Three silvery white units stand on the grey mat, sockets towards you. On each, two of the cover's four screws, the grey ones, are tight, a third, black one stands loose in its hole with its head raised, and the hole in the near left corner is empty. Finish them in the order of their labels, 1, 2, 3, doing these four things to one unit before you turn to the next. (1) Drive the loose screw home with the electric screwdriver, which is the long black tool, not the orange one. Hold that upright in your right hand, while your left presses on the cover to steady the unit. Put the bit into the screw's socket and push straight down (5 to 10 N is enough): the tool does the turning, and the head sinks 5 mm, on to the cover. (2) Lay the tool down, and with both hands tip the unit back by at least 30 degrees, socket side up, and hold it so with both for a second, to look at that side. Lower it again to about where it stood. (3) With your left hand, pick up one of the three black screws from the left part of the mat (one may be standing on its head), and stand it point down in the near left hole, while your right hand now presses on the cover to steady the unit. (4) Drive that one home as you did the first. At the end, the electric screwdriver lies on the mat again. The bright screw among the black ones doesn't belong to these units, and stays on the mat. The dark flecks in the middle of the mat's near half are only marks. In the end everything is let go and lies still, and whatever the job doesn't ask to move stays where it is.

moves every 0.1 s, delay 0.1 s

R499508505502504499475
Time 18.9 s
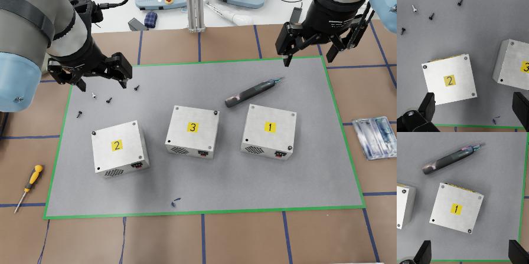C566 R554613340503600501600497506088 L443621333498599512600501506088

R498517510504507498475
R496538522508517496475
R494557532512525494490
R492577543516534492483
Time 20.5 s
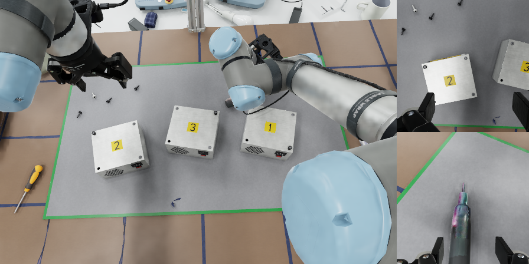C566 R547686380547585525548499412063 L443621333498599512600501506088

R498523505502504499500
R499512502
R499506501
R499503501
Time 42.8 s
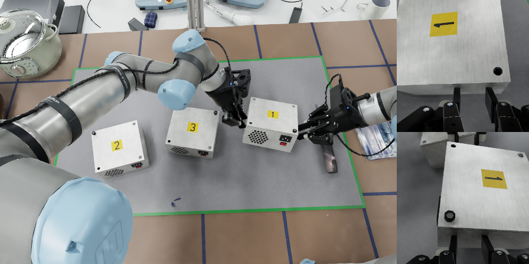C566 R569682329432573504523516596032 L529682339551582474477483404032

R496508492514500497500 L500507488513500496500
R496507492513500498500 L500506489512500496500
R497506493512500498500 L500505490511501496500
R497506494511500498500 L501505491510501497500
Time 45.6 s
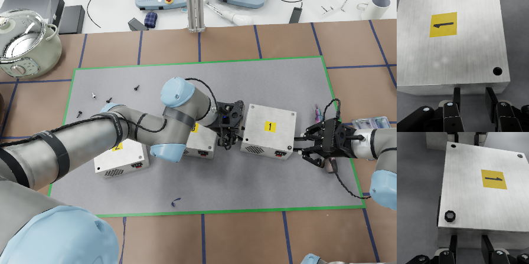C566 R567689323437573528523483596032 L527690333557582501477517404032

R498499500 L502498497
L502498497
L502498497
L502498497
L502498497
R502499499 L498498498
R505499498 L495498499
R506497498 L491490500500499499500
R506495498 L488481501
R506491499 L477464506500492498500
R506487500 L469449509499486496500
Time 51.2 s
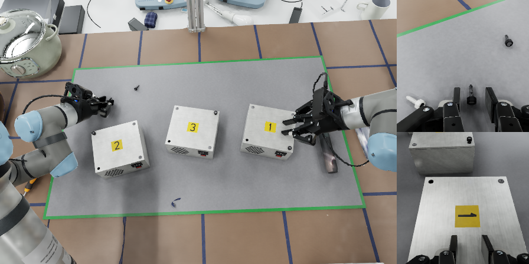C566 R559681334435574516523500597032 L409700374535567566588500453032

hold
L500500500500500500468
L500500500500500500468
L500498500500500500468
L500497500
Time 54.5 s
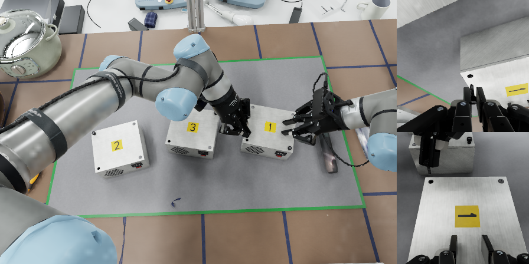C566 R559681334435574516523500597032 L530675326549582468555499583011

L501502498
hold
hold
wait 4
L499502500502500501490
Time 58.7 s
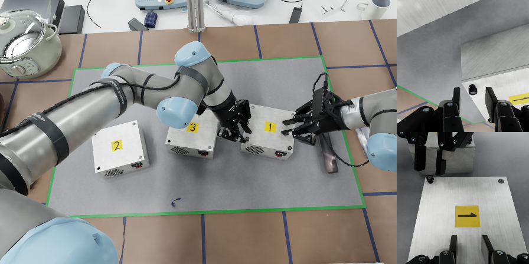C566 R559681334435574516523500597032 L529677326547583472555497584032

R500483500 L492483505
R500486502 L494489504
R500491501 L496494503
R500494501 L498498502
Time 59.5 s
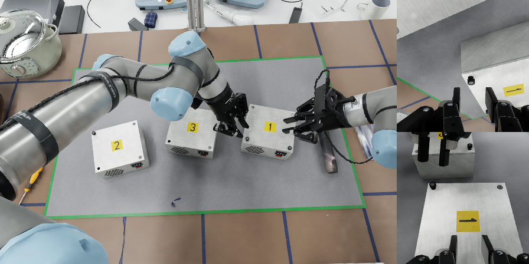C566 R559677333435574515523500597032 L526672327547583472555497584032

hold
hold
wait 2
R500497500500500500531 L501494500502506498500
R501493500500501500531 L502486501505511496500
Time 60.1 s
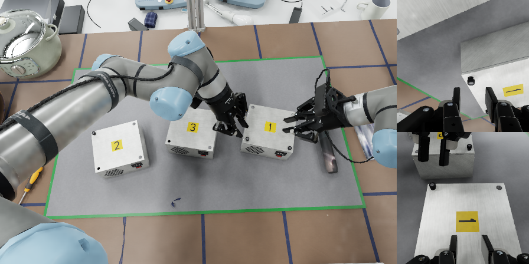C566 R559676334435574516523500597032 L526672327548583472555497584032

R504491500500504500531 L503471502511525490500
R507489500500508500531 L505456505516537484500
R513488499500514500524 L507449507522550478500
R518487499500519500510 L508445509527559473500
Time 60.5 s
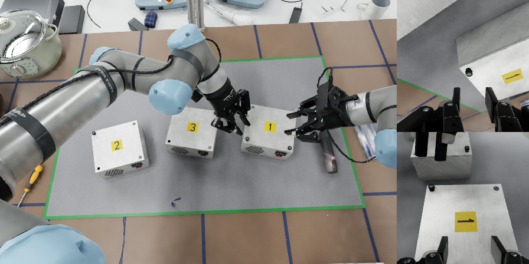C566 R560674334436574518527500596064 L527665328548582469571484568032

R526486498499526500500 L510453511530565469500
R531485498499532500500 L512462512531568466500
R537486498499537500500 L513475513532569464500
R540488498499541500500 L514485515533570462500
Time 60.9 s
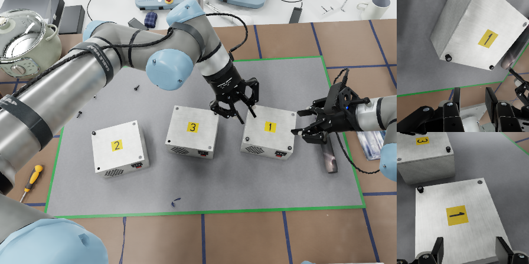C566 R567671334441575532548500588063 L529654330550578462587453517032

R542492498499543500500 L515492516534570459500
R544495497499544500500 L516496517535571457500
R544503497499545500500 L516498517536571454500
R545509497499545500500 L517499518537572451500
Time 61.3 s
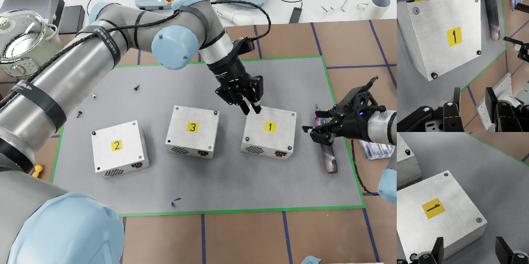C566 R577669333457575549576501565063 L532652334550573455563433461032

R544520497499544500500 L517502518538572448500
R543529497499543500500 L517504518538572446500
R539537497500540500500 L516514517539573443500
R536542496500537500500 L516524517539573441500
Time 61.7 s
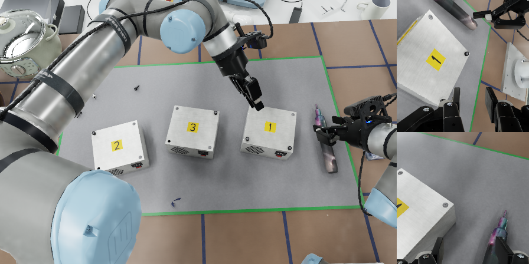C566 R587673333475576560593501538063 L535652337551569448518433428032

R529542497500531500500 L514541515539571440500
R524542497500525500500 L513557513538569439500
R516538497500518500500 L511567511534562444500
R510535498500512500500 L510573508530555449500
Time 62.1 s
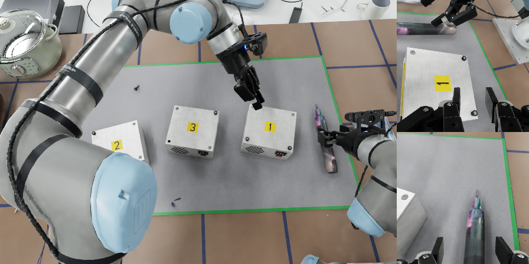C566 R595683333492576564599500511063 L537657340550564442460458419032

R505529498500507501500 L508569506523542460500
R502523498500504501500 L506561503516530471500
R500516498 L504544501510518482500
R499510499 L502527500505510490500
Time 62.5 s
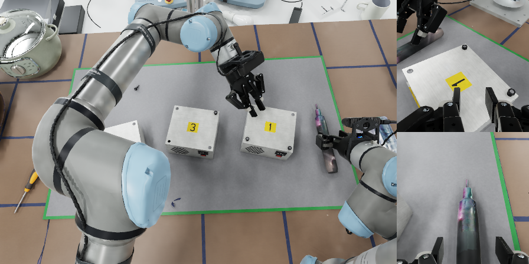C566 R597690332497576565600501504063 L539672342548560436424493436032

R499506499 L502515500503505495500
R499504499 L501509500501502498500
R499502499 L501505500
R499502499 L501504500
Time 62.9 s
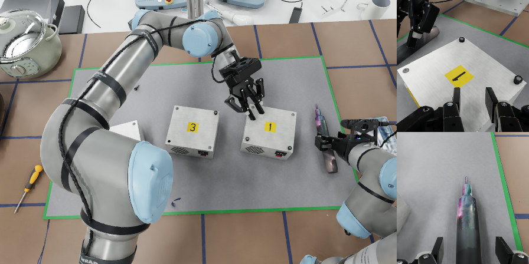C566 R597691332497576565600501503063 L539676342548559435420500440032

R499501499 L501503500
L501502499
hold
hold
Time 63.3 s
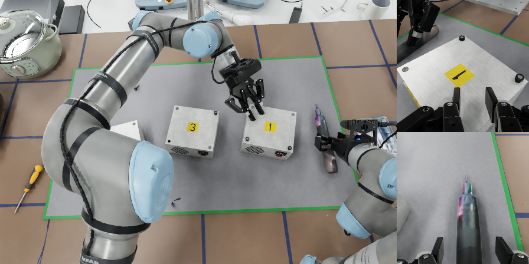C566 R597692332497576565600501503063 L539677342548559435420500440032

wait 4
R500505500 L500501500
R500510501499500499500 L500504500
R500516501 L500506501
R501521501 L500508501
R501522501 L500508501
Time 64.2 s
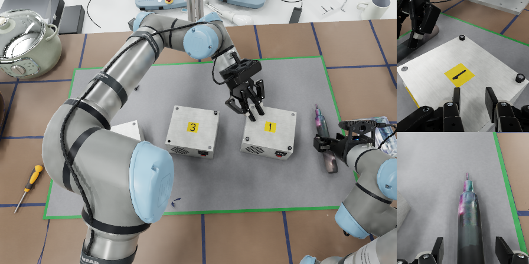C566 R596694332497576564600501503063 L539678342548559435420500440032

R501522501 L500508500
R501516501 L500506500
R501511501 L500505500
R501506501 L500503500
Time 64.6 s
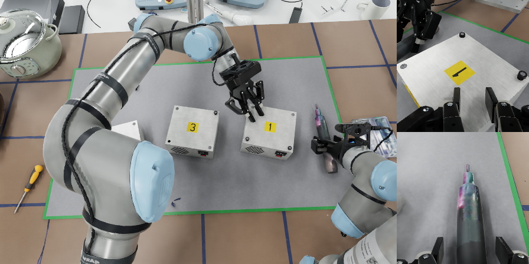C566 R596699332498577564600500503063 L540680342548559435420500440032

R501503500 L500502500
hold
hold
hold
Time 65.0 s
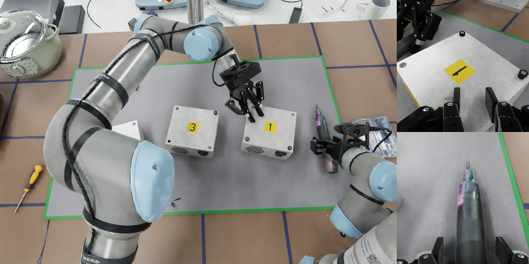C566 R596700332498577564600500503063 L540680342548559435420500440032

hold
hold
R501500500500500500460 L500500500
R500500500500500500460
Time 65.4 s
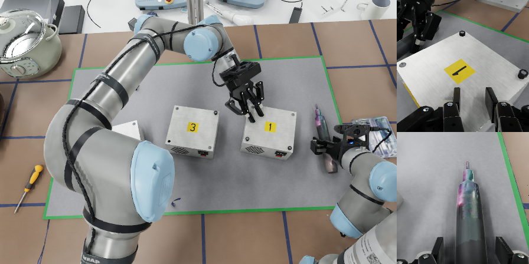C566 R597700332498577564600500503063 L540680342548559435420500440032

R500499500500500500460
R500498500
R498485500500501501460
R497472500499501502460
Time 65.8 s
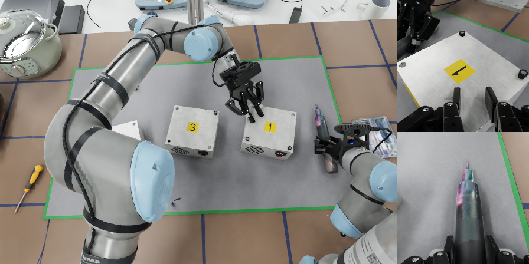C566 R597700332498577564600500503039 L540680342548559435420500440032

R489448499497504508465
R480428498494507514465
R471410497491511521465
R465397496489514525490
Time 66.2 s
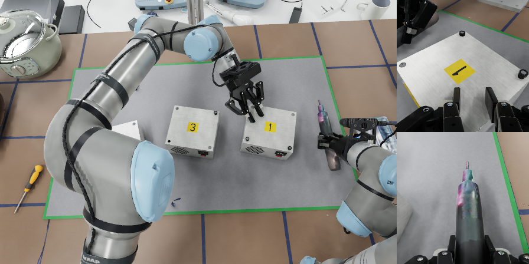C566 R595690332495578562600506500035 L540680342548559435420500440032

R458390494486516529490
R453386493484518532490
R442389491479523536490
R432393490474526540490
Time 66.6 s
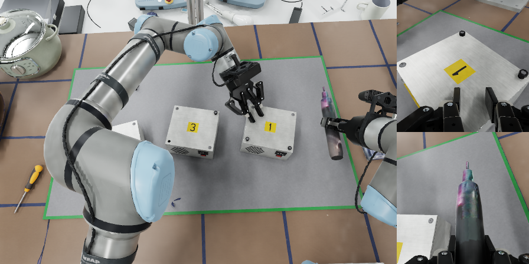C566 R586665332484582555595528485035 L540680342548559435420500440032

R420411488466531543490
R411427487460534546490
R406450486454536546490
R403467487450537546490
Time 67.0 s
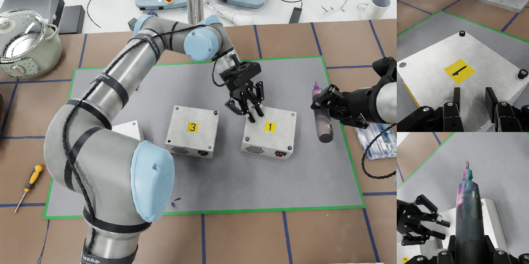C566 R565642329462585536568552449035 L540680342548559435420500440032

R404481488447536544490
R406488489445536543490
R419492491447532537490
R431494492448529532490
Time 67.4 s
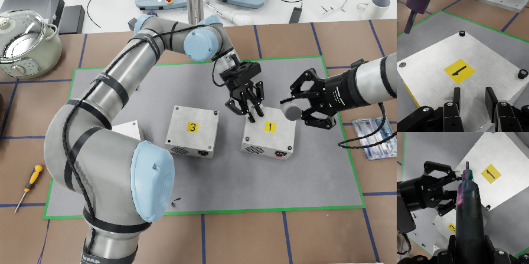C566 R543638326439578515529539413035 L540680342548559435420500440032

R449499494456522524490
R462503496462517519490
R475510497474511512490
R484516498483507508490
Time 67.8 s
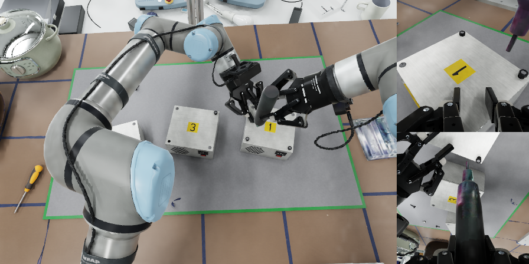C566 R531638325426567501507509401035 L540680342548559435420500440032

R491515499490504504490
R495511500495502502490
R497507499497501501490
R498503500
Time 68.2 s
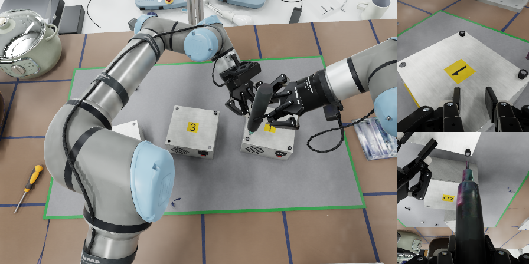C566 R529641325424564498503501400035 L540680342548559435420500440032

R498501500
R499501500
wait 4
R499503500
R499508500
R499511500
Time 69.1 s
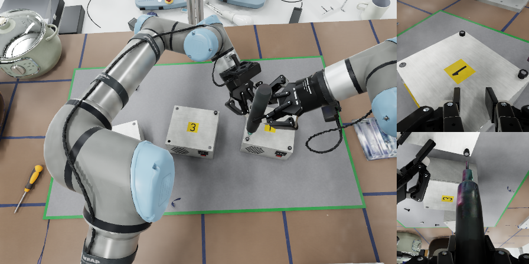C566 R529642325423564498503500400035 L540680342548559435420500440032

R499514500
R499513500
R500513500
R500509500
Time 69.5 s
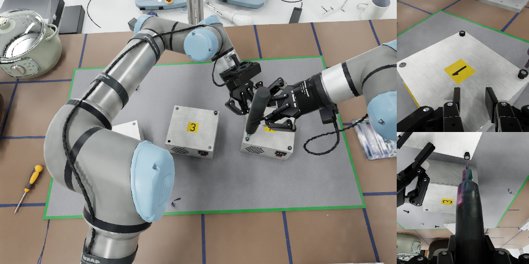C566 R528645325423564498503500400035 L540680342548559435420500440032

R500506500
R500503500
hold
hold
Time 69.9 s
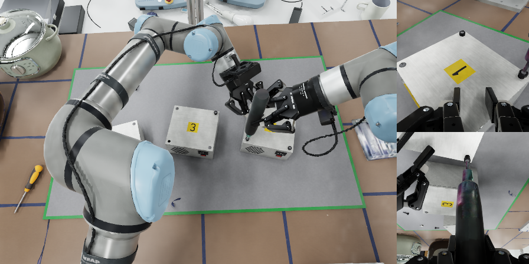C566 R528647325423564498503500400035 L540680342548559435420500440032

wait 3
R500501500
R500502500
R500503500
R500504500
R500504500
R500504500
R500504500
